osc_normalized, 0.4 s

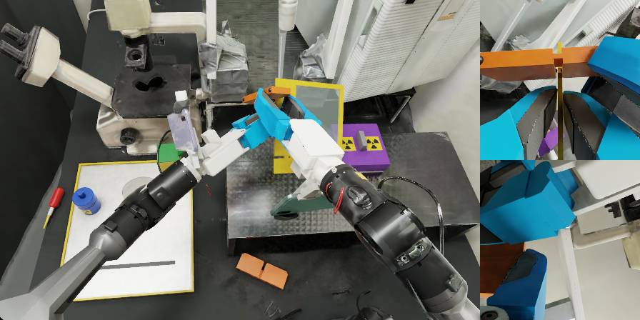R 395 -138 384, 92 22 -32, -12 94 32, 41. L 404 -160 337, 55 -83 7, -57 -31 76, 5. Camera -3 10 856, 50 -12 -86, -14 -99 6

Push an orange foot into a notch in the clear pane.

[0.009, -0.031, 0.005, 0.044, 0.004, -0.038, 1.00, 0.000, 0.000, 0.004, 0.000, 0.000, 0.000, 1.00]
